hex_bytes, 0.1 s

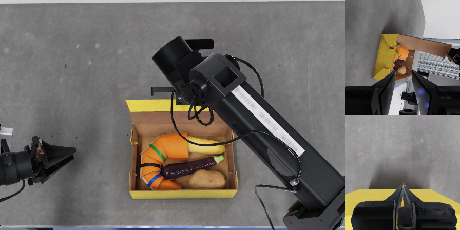R 39 615 375, 1 86 51, 100 -1 0, 0. L -232 677 250, 80 44 40, 40 -90 18, 27. Camera 848, -1 89 46, 100 1 0

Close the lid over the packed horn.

7808017D77FD7E2803FFF800800800800800800AF1
